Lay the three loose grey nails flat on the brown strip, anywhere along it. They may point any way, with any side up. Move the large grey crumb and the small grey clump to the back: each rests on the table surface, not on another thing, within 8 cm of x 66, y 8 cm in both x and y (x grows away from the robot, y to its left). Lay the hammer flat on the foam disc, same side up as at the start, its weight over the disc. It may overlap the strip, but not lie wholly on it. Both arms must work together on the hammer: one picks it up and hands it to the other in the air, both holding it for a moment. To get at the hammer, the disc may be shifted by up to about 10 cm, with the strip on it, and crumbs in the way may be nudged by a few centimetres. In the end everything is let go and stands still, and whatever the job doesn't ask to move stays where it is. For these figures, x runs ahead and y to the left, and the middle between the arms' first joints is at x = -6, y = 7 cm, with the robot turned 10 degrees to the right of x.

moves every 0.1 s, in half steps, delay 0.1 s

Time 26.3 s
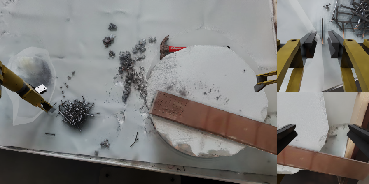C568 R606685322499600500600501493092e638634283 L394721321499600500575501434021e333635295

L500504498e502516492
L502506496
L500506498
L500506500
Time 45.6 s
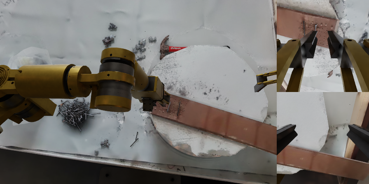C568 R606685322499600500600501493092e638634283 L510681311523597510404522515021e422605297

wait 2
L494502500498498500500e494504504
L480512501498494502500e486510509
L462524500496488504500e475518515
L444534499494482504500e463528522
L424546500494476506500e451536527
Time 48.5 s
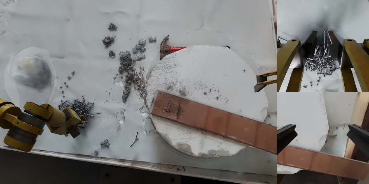C568 R606685322499600500600501493092e638634283 L428722299495599510420502441021e370639304

L494508498
hold
hold
hold
L500500500500500500479
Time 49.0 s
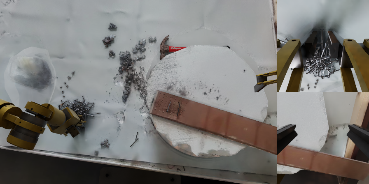C568 R606685322499600500600501493092e638634283 L427723299494599510420501440021e368641303

L500500500500500500479
L500496500500498500488
L498496498
hold
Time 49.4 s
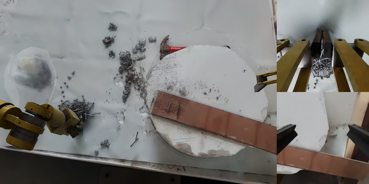C568 R606685322499600500600501493092e638634283 L427723299494599510420501440004e368641303

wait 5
L504498494
L507498490
L509500487
L509500489
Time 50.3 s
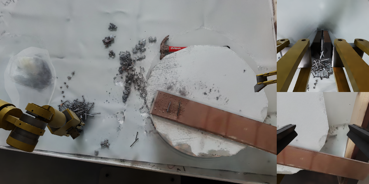C568 R606685322499600500600501493092e638634283 L428722297494599510420501439004e370642302

L508500492e509520487
L508498492e509524485
L507502486
L507500490
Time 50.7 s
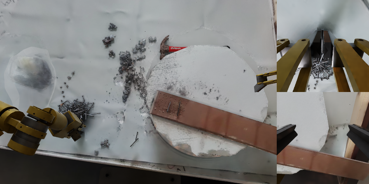C568 R606685322499600500600501493092e638634283 L429722295494599510420501440004e372644301

L506500492
L506500494
L504500494e505518488
L504500496e505522486
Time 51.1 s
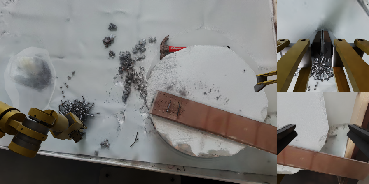C568 R606685322499600500600501493092e638634283 L430722294494599510420501440004e373645300

L505502490
L504500494
L504500496
L504500496
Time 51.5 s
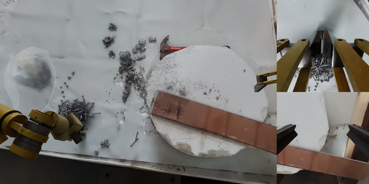C568 R606685322499600500600501493092e638634283 L431722293494599510420501440004e374647298

L504500496e505516488
L504500496e505520484
L505502490
L504500492
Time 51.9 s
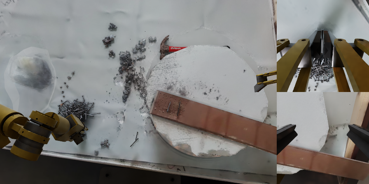C568 R606685322499600500600501493092e638634283 L432722292494599510420501440004e376649297

L502500496
L502500496
Le503512490
Le501512490
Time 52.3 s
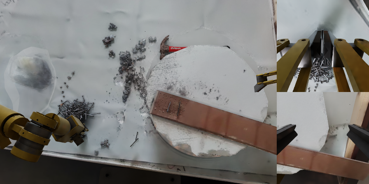C568 R606685322499600500600501493092e638634283 L432721292494599510420501440004e376650296

L502502496
hold
hold
L511484509500504498496e508490508
L540440528500514496496e534456532
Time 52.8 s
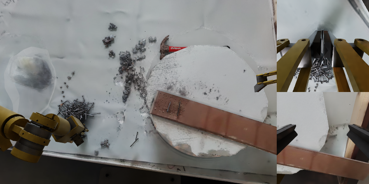C568 R606685322499600500600501493092e638634283 L432721292494599509419501441004e379647297

L570384542500526496496e565414554
L588342541500536494496e582378562
L590326525501540490496e579364552
L569344508502536492496e564378535
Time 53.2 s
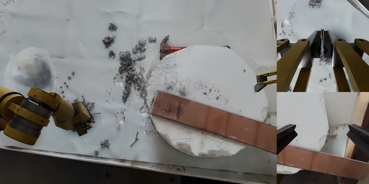C568 R606685322499600500600501493092e638634283 L445697297498600507409502459004e389633305

L542398500502524496496e543418516
L520458501502508498496e520464505
L506490502
hold
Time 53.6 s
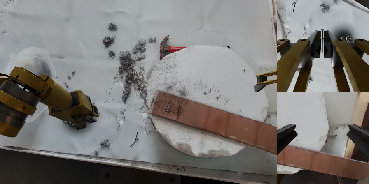C568 R606685322499600500600501493092e638634283 L453679297502600508404505472004e396618309

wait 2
L506502498500502500496e504500498
L524504497498508498496e512498497
L548510495496514498496e522494495
L568514494496518496496e532490490
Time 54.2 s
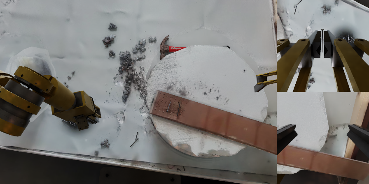C568 R606685322499600500600501493092e638634283 L458681296503600506402504479004e399617308

L582516497496522494496e537488488
L592520505498524492496e543488486
L603522512502526492496e547486481
L605520520506528492496e551484479
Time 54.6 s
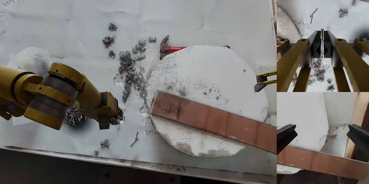C568 R606685322499600500600501493092e638634283 L478685297510599503401510498004e407615305

L602518530508528492496e549484477
L596518539512526491496e545486475
L589514543514524491496e541486476
L576508542514524493496e537488478
